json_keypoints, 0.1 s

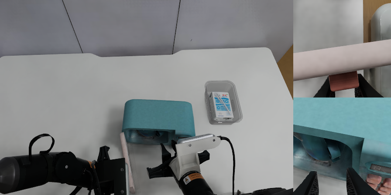R 179 -102 138, 79 24 -56, 24 -97 -9, 26. L 100 36 94, -4 -49 -87, -100 -3 7, 19. Camera 11 -30 720, 49 -3 -87, -6 -100 0
{"right": {"points": [84.5, -130.9, 205.4, 173.6, -79.1, 139.7, 184.7, -124.1, 135.7]}, "left": {"points": [105.0, 94.0, 199.1, 80.4, 35.0, 95.7, 119.3, 36.2, 93.1]}}

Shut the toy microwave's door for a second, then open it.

{"right": {"points": [85.9, -128.7, 189.1, 175.3, -78.1, 121.8, 187.3, -128.8, 119.8]}, "left": {"points": [106.5, 91.8, 203.0, 85.2, 31.1, 100.0, 122.3, 32.5, 98.2]}}
